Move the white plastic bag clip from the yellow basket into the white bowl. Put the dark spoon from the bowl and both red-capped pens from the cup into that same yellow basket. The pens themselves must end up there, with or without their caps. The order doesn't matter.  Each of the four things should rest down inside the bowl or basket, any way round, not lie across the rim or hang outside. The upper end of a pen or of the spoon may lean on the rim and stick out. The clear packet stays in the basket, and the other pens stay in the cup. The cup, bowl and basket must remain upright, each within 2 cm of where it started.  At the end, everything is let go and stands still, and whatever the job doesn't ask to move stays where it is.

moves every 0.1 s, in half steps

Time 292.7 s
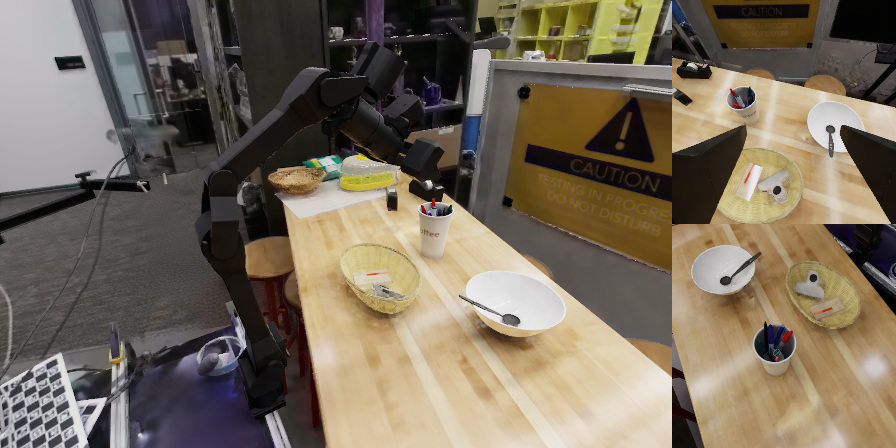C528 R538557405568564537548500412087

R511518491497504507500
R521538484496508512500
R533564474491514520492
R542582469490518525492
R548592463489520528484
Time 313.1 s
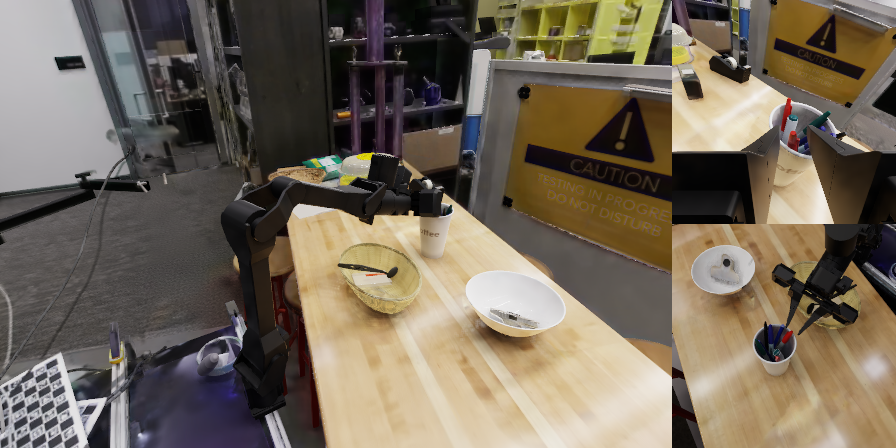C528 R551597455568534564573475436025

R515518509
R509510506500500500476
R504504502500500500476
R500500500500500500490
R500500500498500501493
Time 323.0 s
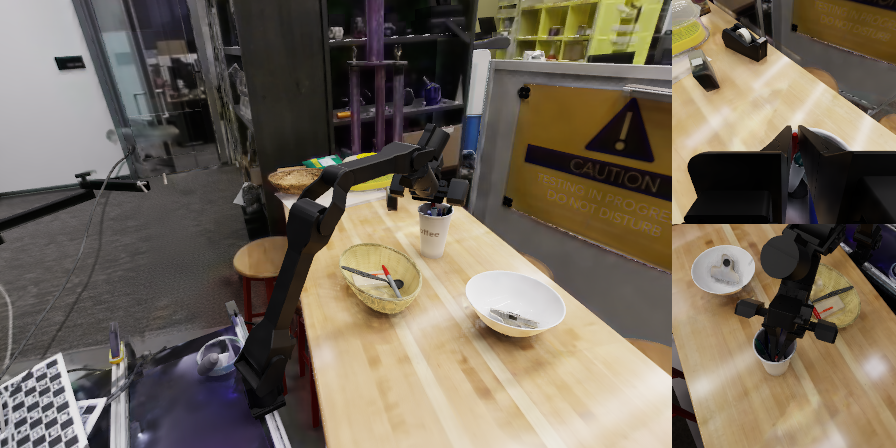C528 R561599467541566563585497448005

R502502499
hold
hold
hold
hold
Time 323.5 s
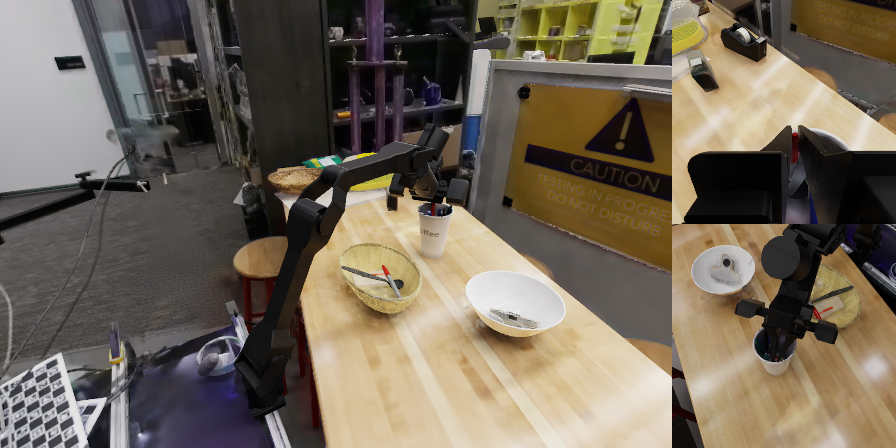C528 R561599467541566563585497448005

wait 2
R498478501502498499496
R498458501503500498496
R496442500507500493496
R496438500510500489496
R489426497513500487496
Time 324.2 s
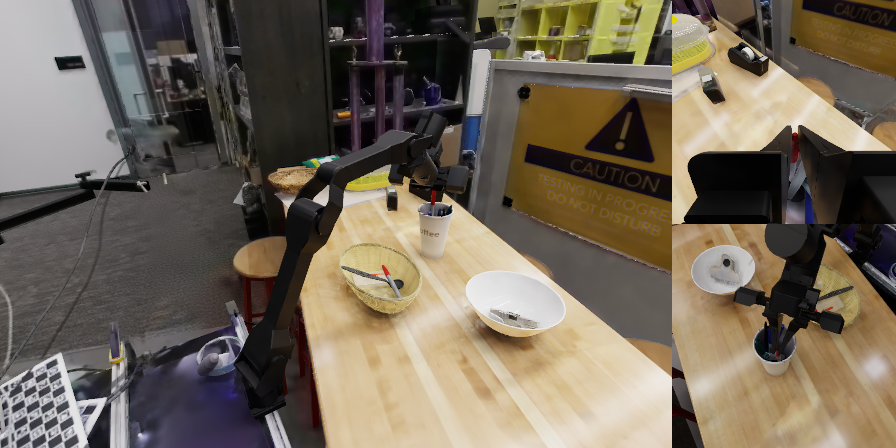C528 R561589467544561566585496448005

R487412491515500486496
R484398489517500482497
R481394488521500480496
R481394488521498473497
R483396487519496467496
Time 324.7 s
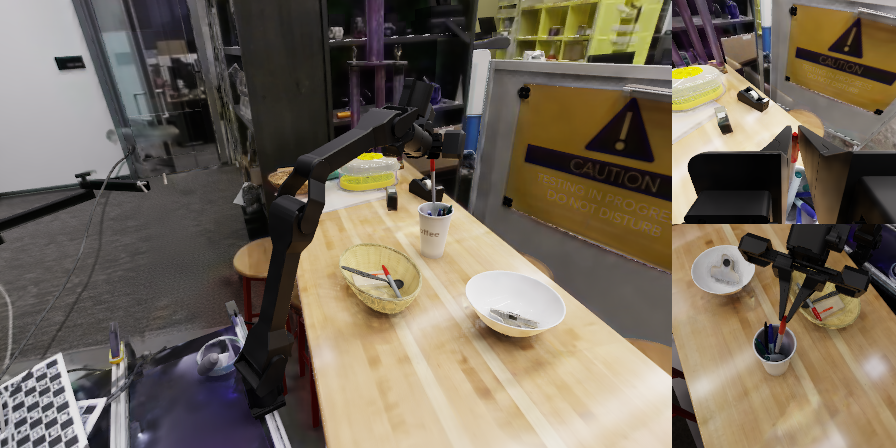C528 R557563465552540575584489447005

R454448465487490475496
R428498441455486485496
R414534431441484492497
R412550432439486496497
R420558437439488501496
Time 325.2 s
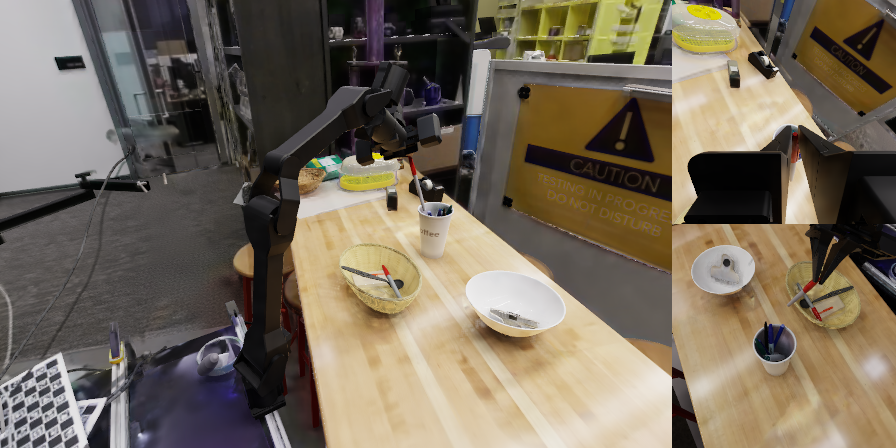C528 R539565451548562562588464468005

R423566437438488503496
R431574442439488508497
R433578443438488511496
R438588447442486508496
R439600448442484506496
